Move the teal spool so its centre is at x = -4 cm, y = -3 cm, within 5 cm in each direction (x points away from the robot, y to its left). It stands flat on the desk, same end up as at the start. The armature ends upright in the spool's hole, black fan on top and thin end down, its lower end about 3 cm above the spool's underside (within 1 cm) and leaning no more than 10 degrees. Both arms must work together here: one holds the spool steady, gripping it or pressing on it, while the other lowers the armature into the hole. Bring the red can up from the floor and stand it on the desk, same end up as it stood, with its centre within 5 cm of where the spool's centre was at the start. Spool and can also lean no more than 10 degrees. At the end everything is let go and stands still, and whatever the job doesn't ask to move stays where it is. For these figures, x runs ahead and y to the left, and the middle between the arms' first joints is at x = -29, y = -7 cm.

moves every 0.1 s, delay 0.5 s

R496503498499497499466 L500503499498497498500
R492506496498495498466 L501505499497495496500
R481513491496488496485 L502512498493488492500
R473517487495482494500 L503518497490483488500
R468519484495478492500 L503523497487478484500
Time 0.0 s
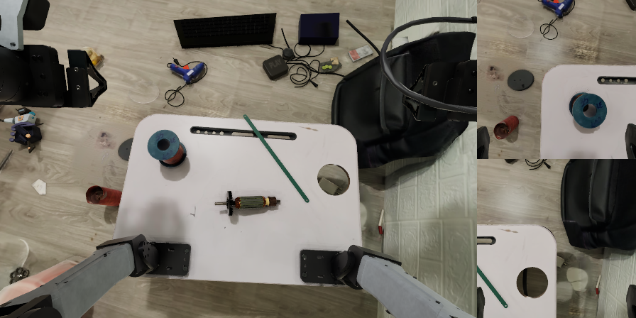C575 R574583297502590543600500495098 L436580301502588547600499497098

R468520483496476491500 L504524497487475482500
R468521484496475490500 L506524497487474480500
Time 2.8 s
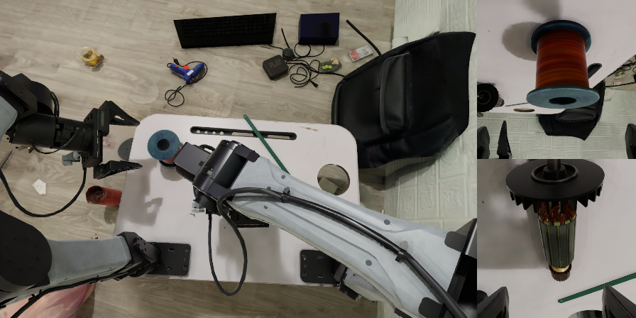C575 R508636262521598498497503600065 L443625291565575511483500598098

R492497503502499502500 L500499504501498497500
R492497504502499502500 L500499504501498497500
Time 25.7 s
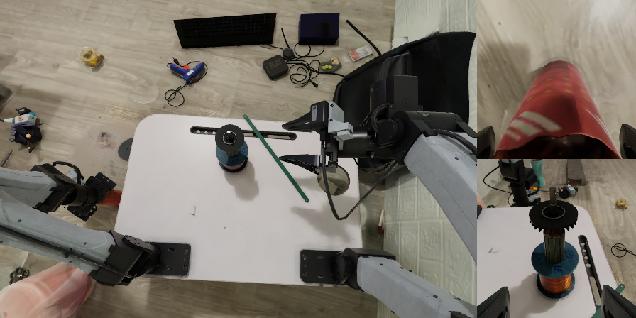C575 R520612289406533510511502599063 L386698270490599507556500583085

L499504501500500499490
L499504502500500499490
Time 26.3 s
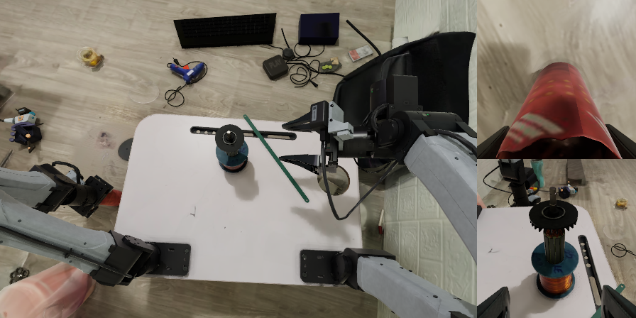C575 R520612289406533510511502599063 L385698270490599507556500583065

L500504501500500499495
L500492501500500499495
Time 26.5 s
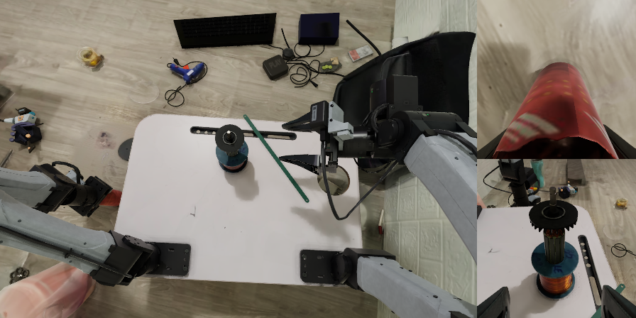C575 R520612289406533510511502599063 L385698270490599508556500583059

L500479501500500499505
L500448503500501500500
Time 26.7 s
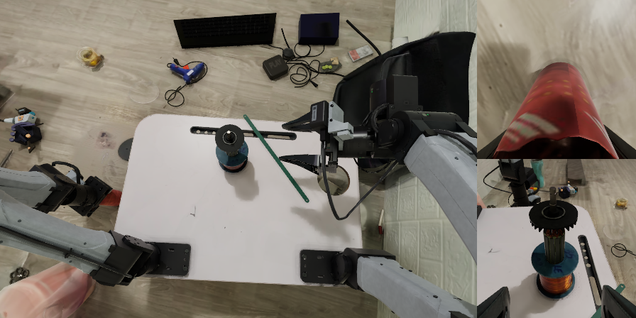C575 R520612289406533510511502599063 L385698270490599508556500583058

L496421508502502503500
L498405515504507505500
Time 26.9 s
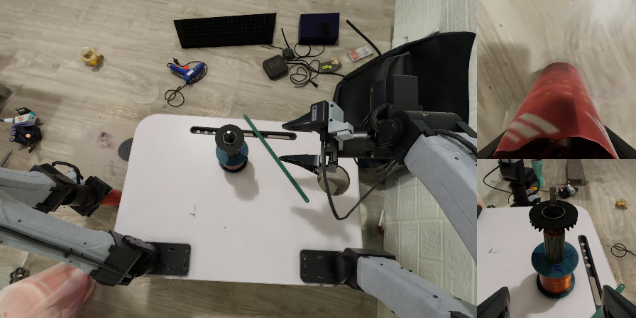C575 R520612289406533510511502599063 L385698270490599508556500583057

L504405517504511505500
L510407522504516505500
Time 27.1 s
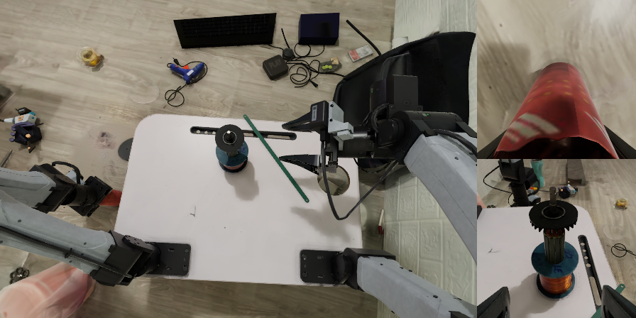C575 R520612289406533510511502599063 L386697270491599506556500583057

L512406526505519505500
L515406528505521505500
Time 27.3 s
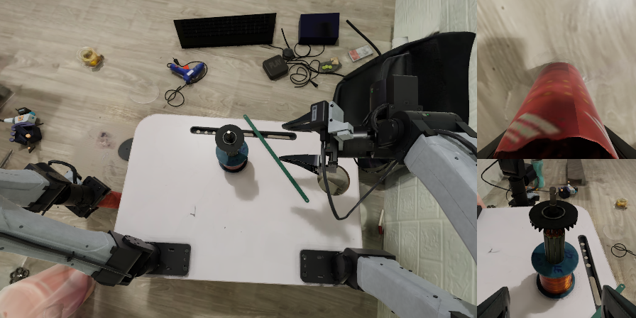C575 R520612289406533510511502599063 L388689269495600504556500583057

L518407528506522505500
L531419529506525505500
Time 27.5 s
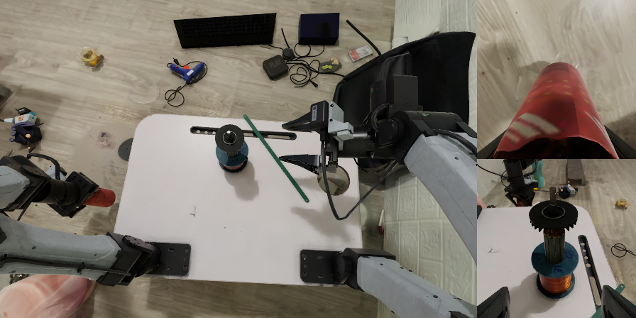C575 R520612289406533510511502599063 L389673269495600504558500582057

L544431529506528504500
L559455528505530502500
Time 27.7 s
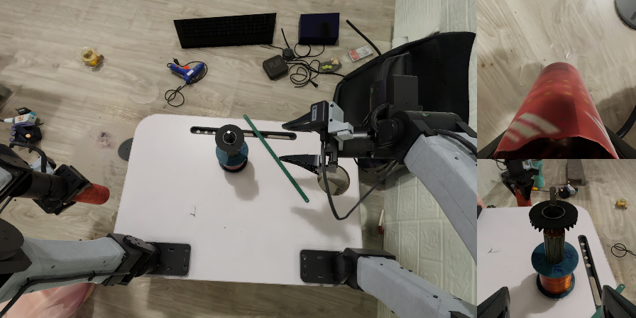C575 R520612289406533510511502599063 L393654271496600504566500575057

L566472527505530501500
L572487524503530500500
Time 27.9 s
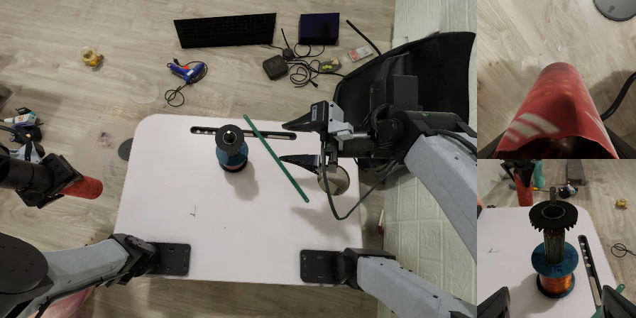C575 R520612289406533510511502599063 L395643273495600505572500570057

L575493521503528499500
L576498518501527499500
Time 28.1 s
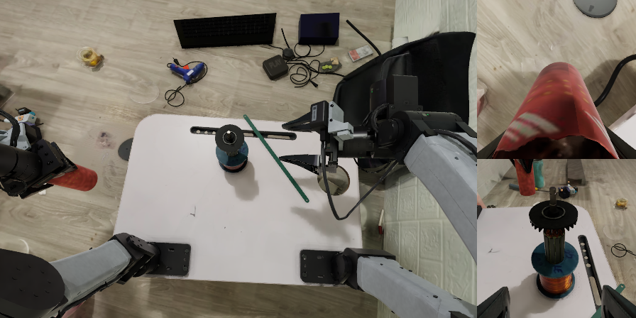C575 R520612289406533510511502599063 L400630277495600506581501559057

L577502514500525499500
L569508511500522499500
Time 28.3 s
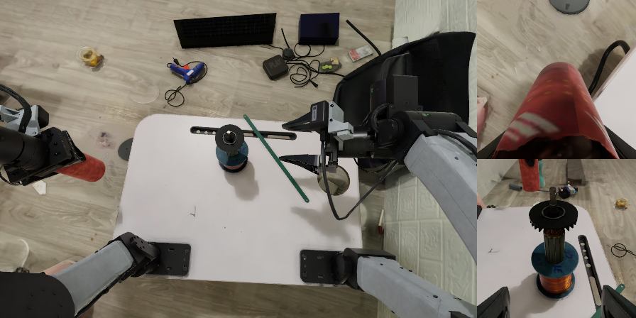C575 R520612289406533510511502599063 L413623283495599509592501539057

L560514511499518499500
L537525506498510499500
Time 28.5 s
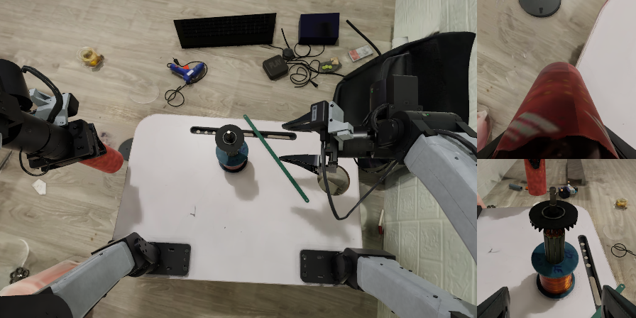C575 R520612289406533510511502599063 L422622286496599511597501525057

L519533500497504500500
L506531495497500500500
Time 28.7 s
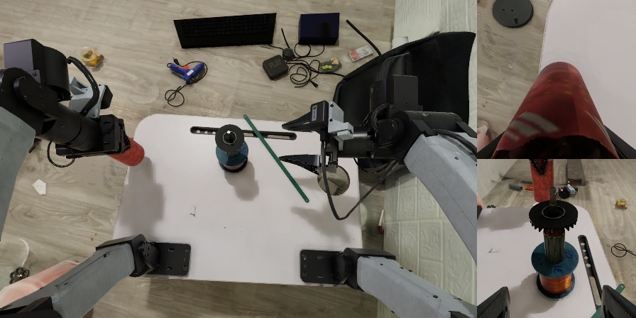C575 R520612289406533510511502599063 L435621290498599513600501507057

L504526494497499500500
L504518495
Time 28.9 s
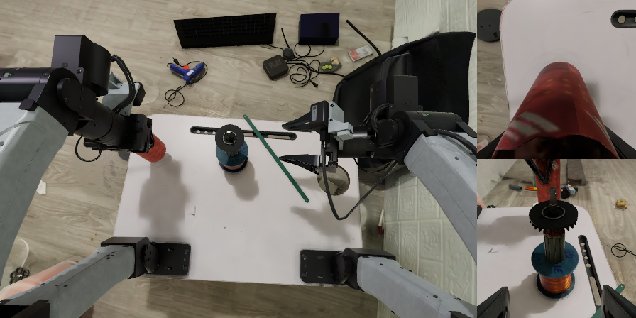C575 R520612289406533510511502599063 L447622293501599514600500492057

L504513496
L504511495497500500532
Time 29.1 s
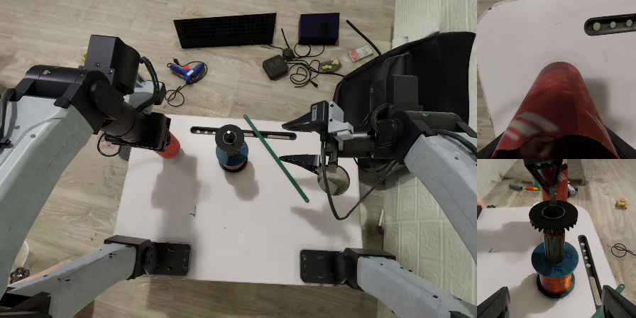C575 R520612289406533510511502599063 L452626295502599515599500485057

L504511494497500500532
L504509494497500500517
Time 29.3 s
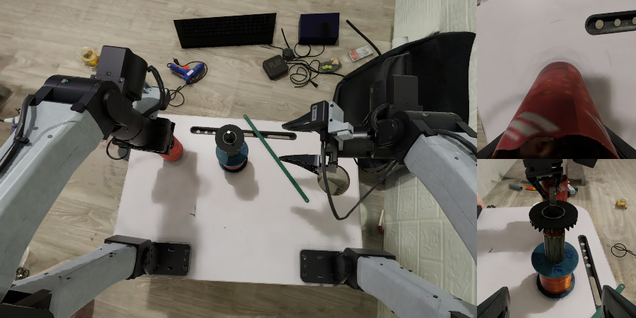C575 R520612289406533510511502599063 L453632295502599514599500485057

L504506496
L504505496
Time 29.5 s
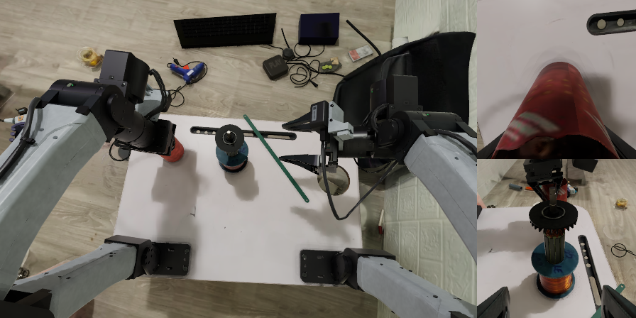C575 R520612289406533510511502599063 L453632295502599515599500486057

L504505496
L504500495
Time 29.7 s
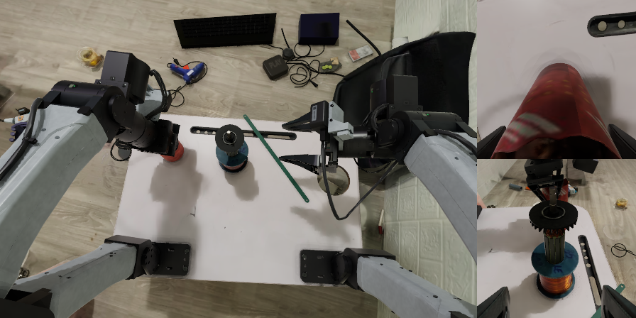C575 R520612289406533510511502599063 L453633295502599514599500486080

L504495494
L503482493
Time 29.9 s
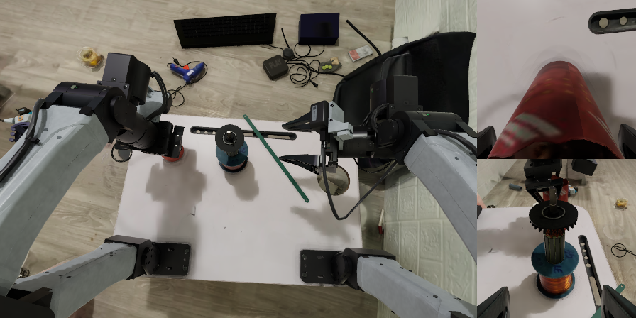C575 R520612289406533510511502599063 L453634295502599514599500486088

L504469494
L505455500503500499500
L505448502505500499500
L505449502505500499500
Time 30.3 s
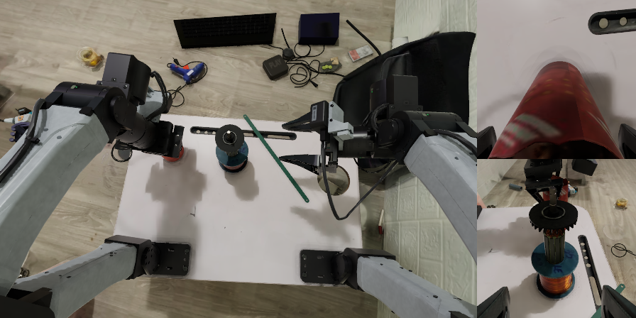C575 R520612289406533510511502599063 L453634295502599514599500486088

L505453502505500499500
L504468502504500499500
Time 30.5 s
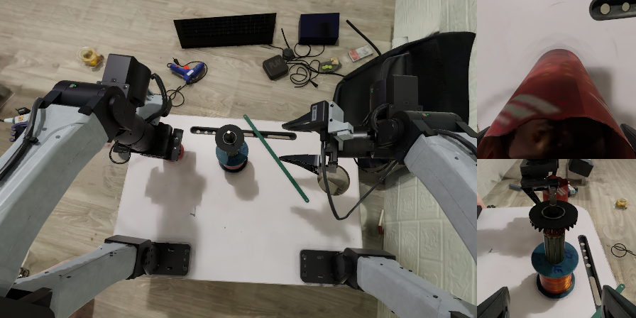C575 R520612289406533510511502599063 L452632292501600509599500486088

L504482502503500499500
L504491500
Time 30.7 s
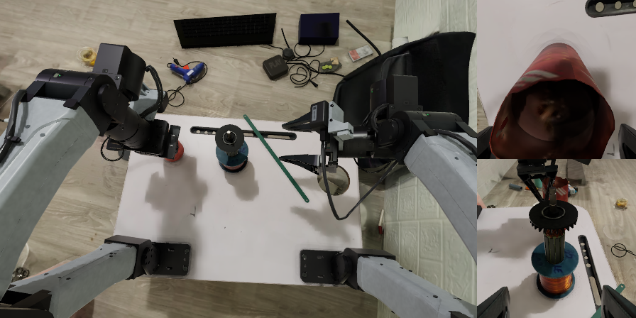C575 R520612289406533510511502599063 L452626291501600508599500486088

L504493499
L504493500
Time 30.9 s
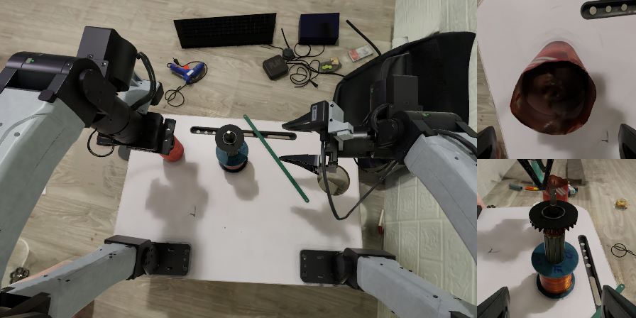C575 R520612289406533510511502599063 L452618291502600509599500486088

L504493500
L504493500
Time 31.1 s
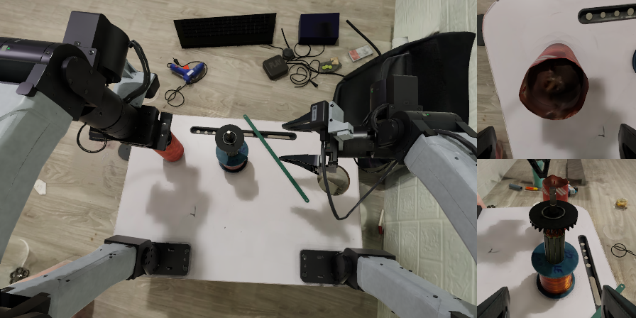C575 R520612289406533510511502599063 L453614292502599511599500486088

L504493500
L504493500
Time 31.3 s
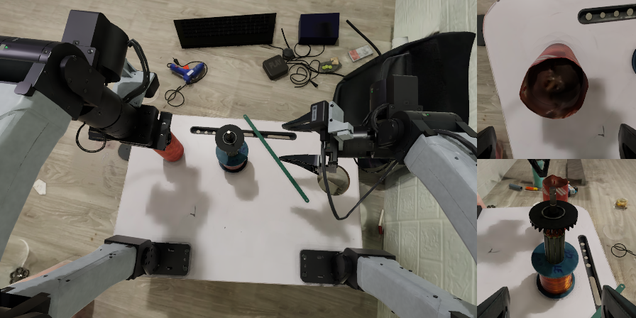C575 R520612289406533510511502599063 L453613292502599511599500486088

L504494500
L503496499
L502497499
L501498499
L501498500
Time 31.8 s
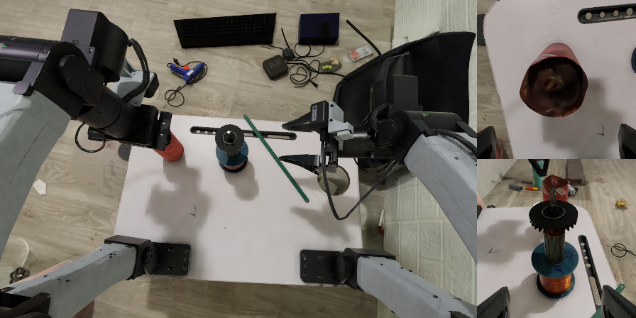C575 R520612289406533510511502599063 L453613292502599511599500485088

L501498500
L501498499
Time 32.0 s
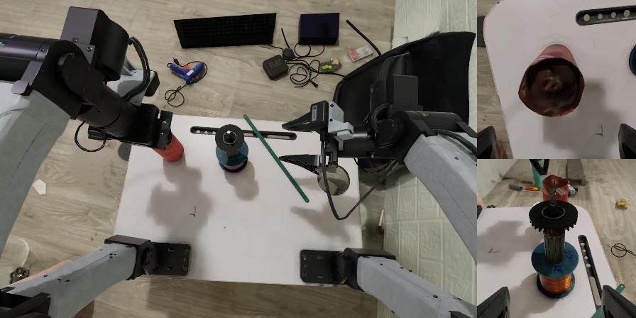C575 R520612289406533510511502599063 L453612292502599512599500485088

L501498499
L501498499
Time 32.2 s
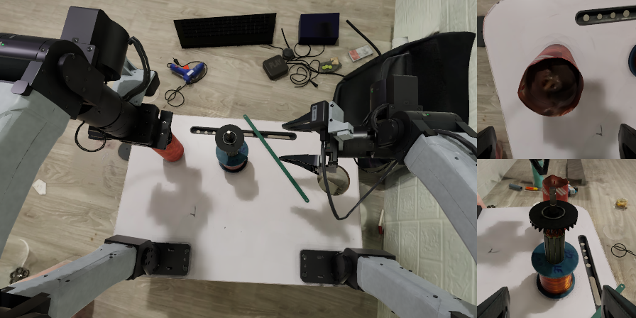C575 R520612289406533510511502599063 L453612292502599512599500485088

L501498499
L501498499
L501498500
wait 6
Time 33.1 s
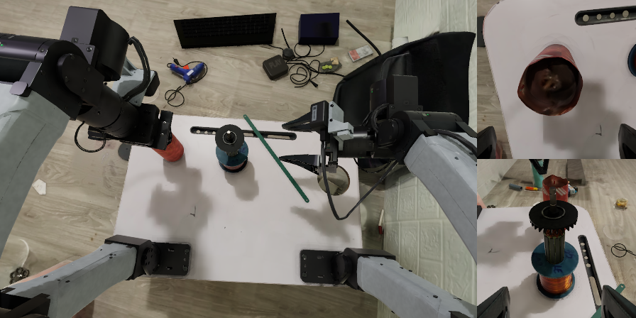C575 R520612289406533510511502599063 L453612292502599512599500486088

hold
hold
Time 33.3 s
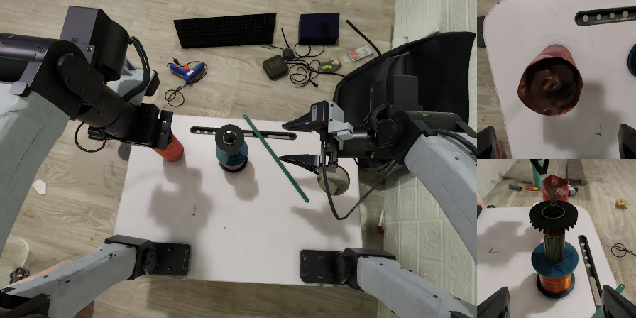C575 R520612289406533510511502599063 L453612292502599512599500486088

hold
hold
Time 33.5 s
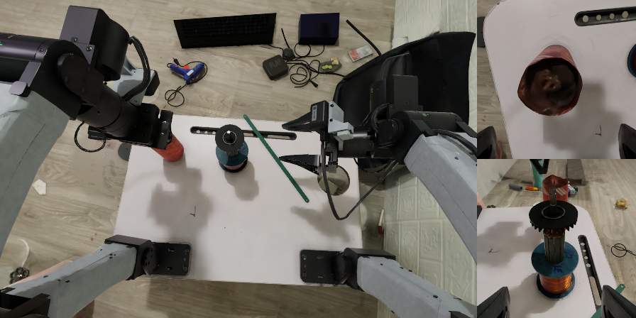C575 R520612289406533510511502599063 L453612292502599512599500486088

hold
hold
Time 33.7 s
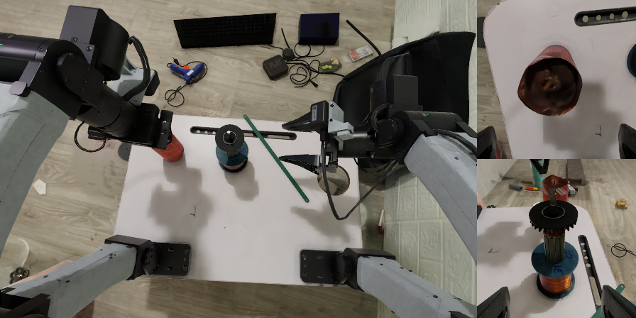C575 R520612289406533510511502599063 L453612292502599512599500486088

hold
hold
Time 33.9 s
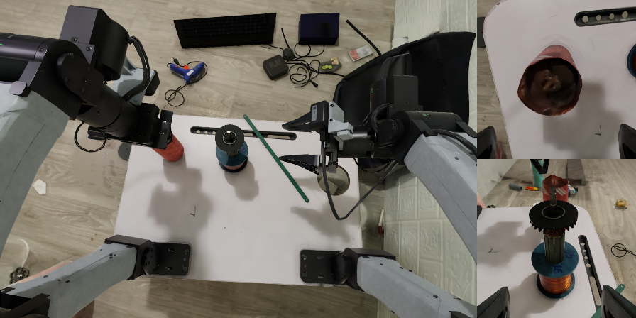C575 R520612289406533510511502599063 L453612292502599512599500486088

done
